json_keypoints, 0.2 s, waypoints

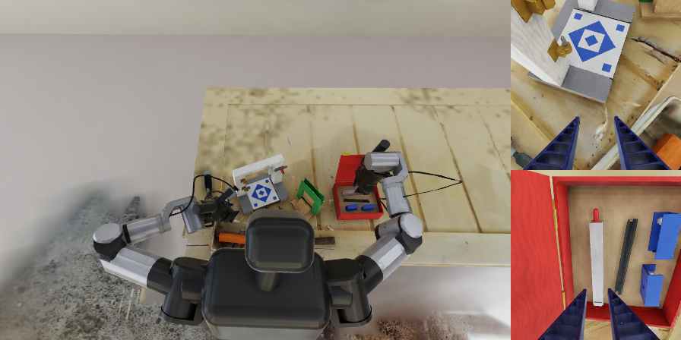R 472 -406 102, 13 1 -99, -99 -9 -13, 26. L 364 131 110, 44 -49 -75, -74 -67 0, 40. Camera -134 11 1269, 51 3 -86, 2 -100 -2
{"right": {"points": [456.5, -406.8, 220.5, 494.4, -404.0, 104.5, 449.4, -408.2, 98.6]}, "left": {"points": [311.0, 189.1, 200.8, 341.6, 110.5, 110.3, 386.5, 150.7, 110.6]}}

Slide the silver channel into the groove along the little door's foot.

{"right": {"points": [457.8, -422.4, 219.7, 496.4, -418.4, 103.5, 448.1, -422.9, 97.6]}, "left": {"points": [311.0, 189.2, 200.8, 341.6, 110.5, 110.3, 386.5, 150.7, 110.6]}}
